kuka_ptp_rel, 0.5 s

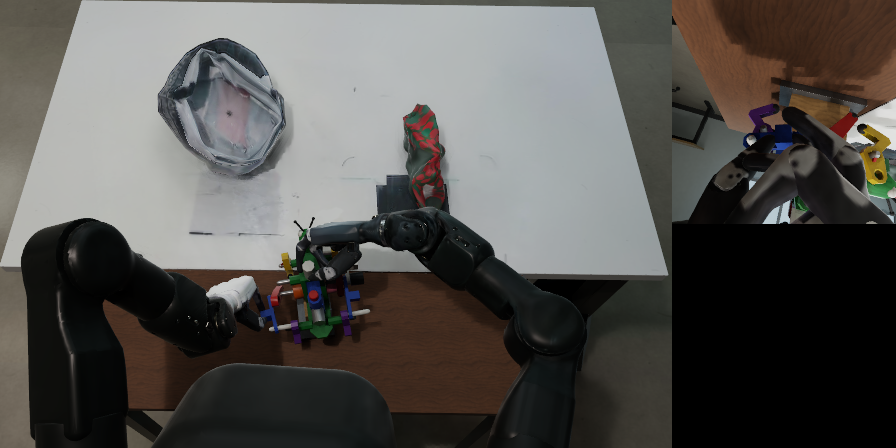R joints -76 -31 72 25 33 -4 36, 447 25 171, -71 65 -26, 67 74 1, 16, tips -74 93 150, -80 133 160, -83 101 130, -110 121 131, -96 103 84. L joints -109 29 -137 -26 -109 13 52, 401 99 94, 2 -75 -66, 95 23 -23, 13, tips 65 102 153, 68 139 158, 74 111 130, 101 133 132, 88 112 84. Camera 28 -40 1102, 49 2 -87, 5 -100 1

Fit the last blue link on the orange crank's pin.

R: PTP_REL {A1 -0.03, A2 0.08, A3 0.01, A4 0.24, A5 0.01, A6 -0.13, A7 0.08}
R: GRIP(0.0)
R: SET_thumb({thumb_x 0.1, thumb_y 0.9, thumb_z -0.3})
L: PTP_REL {A1 0.58, A2 1.55, A3 -0.98, A4 0.68, A5 6.29, A6 -0.66, A7 -3.31}
L: GRIP(0.0)
